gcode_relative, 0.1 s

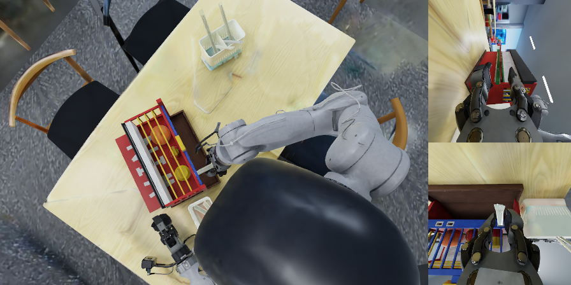R 266 -78 95, 15 31 -94, -90 44 0, 21. L 299 155 98, 95 -30 -1, 1 0 100, 33. Camera 196 -3 1179, 10 -13 -99, -80 -60 0

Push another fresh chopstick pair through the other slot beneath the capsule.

T1 G91 G1 X-3.9 Y-8.7 Z13.6 A-0.2 B-0.1 C0.1 S20.9
T2 G91 G1 X0.0 Y0.0 Z0.0 A0.0 B0.0 C0.0 S32.6
